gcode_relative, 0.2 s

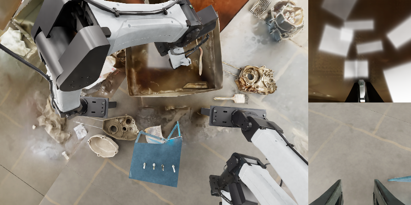R -335 -277 346, -81 3 -59, 3 100 0, 34. L 276 -4 393, 30 22 -93, -58 82 0, 9. Camera 39 5 933, -1 3 -100, 7 -100 -3

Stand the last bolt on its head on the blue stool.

T1 G91 G1 X0.0 Y0.0 Z0.0 A0.0 B0.0 C0.0 S34.7
T2 G91 G1 X-17.2 Y5.7 Z25.1 A-1.0 B2.4 C-0.8 S0.0
